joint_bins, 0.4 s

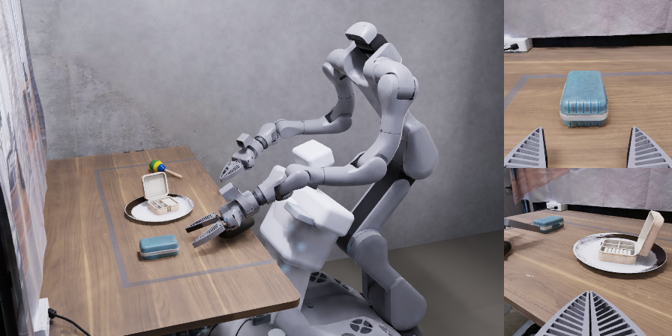R joints -79 -18 12 -119 10 -20 34, 506 -194 73, 80 48 -36, 51 -86 0, 0. L joints 44 1 4 -91 -3 32 3, 728 197 42, 90 -3 -43, -3 -100 0, 97. Camera 1062 1688 834, -32 -88 -34, -94 34 0

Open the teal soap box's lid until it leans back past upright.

128 128 128 128 128 128 128 0 114 128 128 155 128 114 127 209
